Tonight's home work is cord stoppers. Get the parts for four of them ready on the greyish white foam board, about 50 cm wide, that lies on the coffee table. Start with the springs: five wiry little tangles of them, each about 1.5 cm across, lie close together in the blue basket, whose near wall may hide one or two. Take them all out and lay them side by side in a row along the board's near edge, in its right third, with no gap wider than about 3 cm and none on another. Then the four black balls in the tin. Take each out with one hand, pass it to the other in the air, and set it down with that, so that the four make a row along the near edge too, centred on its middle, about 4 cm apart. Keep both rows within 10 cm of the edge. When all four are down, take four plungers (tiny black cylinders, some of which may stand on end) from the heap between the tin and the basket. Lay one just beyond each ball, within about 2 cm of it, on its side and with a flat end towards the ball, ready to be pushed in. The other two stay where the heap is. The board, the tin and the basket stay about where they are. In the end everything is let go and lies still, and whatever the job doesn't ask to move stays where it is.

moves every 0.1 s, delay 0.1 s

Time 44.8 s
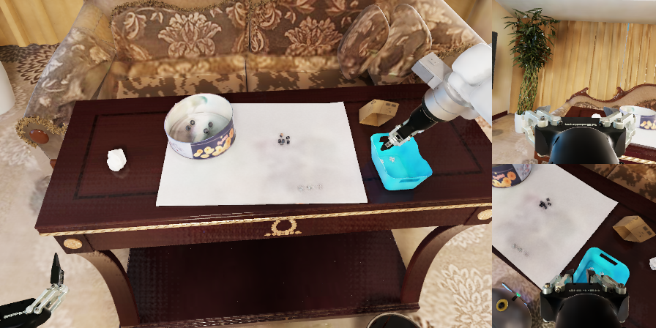C550 R583670407476592529577500563025e593574298 L401656328477495597597492523103e439685169

R512514507
R503525507
R503530505
R503523505
R502515504e495510508
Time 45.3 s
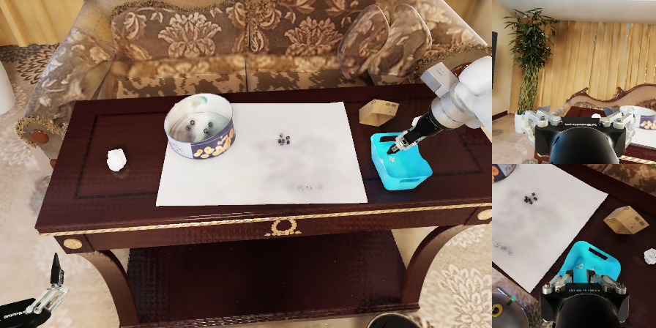C550 R589678410476592531579501561025e595580301 L401656328477495597597492523103e439685169

R500513503e494507506
R501512502
R500511501
R500509501
R499509502
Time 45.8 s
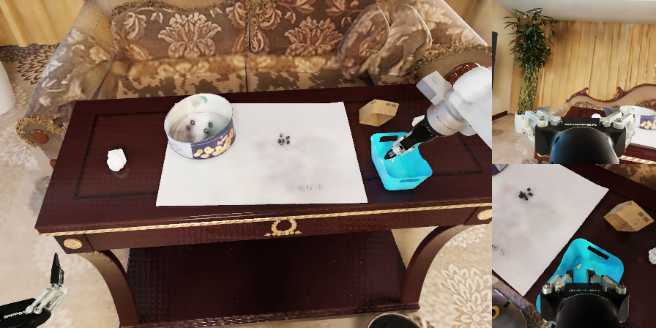C550 R589684412476592531579501561025e594584304 L401656328477495597597492523103e439685169

R498509502
R498508502
R498506502
R498503501
hold
